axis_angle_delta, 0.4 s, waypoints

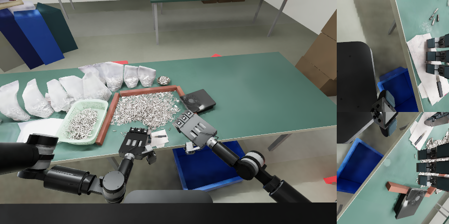R 438 -94 109, 15 -16 -98, -99 -6 -14, 80, tips -110 -53 139, -135 -143 137, -109 -162 137, -85 -182 129. L 399 105 31, -22 -7 -97, 83 50 -22, 105, tips -112 46 142, -152 164 132, -126 184 129, -101 204 124. Base. Camera 43 0 808, 63 0 -77, 0 -100 0

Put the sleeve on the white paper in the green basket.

right position: 0.0 0.0 0.0; rotation: 0.24 -0.97 -0.10 0.3; gripper: 8.0; index: 0.0 0.1 0.0; middle: 0.0 0.0 0.0; ring: 0.0 0.0 0.0
left position: 1.3 -0.4 0.0; rotation: 0.58 0.75 -0.32 0.5; gripper: 8.6; thumb: 0.0 0.4 -0.2; index: 1.4 -1.6 0.3; middle: 1.2 -1.5 0.3; ring: 1.3 -1.6 0.4
